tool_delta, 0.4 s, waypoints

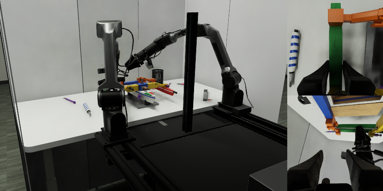R -86 257 1395, -82 56 -12, 25 16 -95, 47. L -175 380 1283, -11 97 22, 86 -2 51, 26. Camera 453, 0 29 96, 100 1 0

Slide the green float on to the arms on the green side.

R500500500500500500501 L500515502500501502474
